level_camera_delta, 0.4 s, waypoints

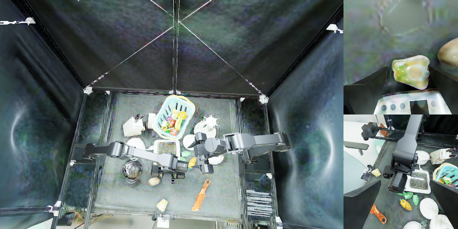R 86 1024 203, -74 67 -11, -13 1 99, 86. L -29 1313 146, -2 96 -27, -100 0 9, 75. Camera 1331, -1 93 38, 100 1 0

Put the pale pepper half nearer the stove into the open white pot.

R500500500 L501500499500500500468
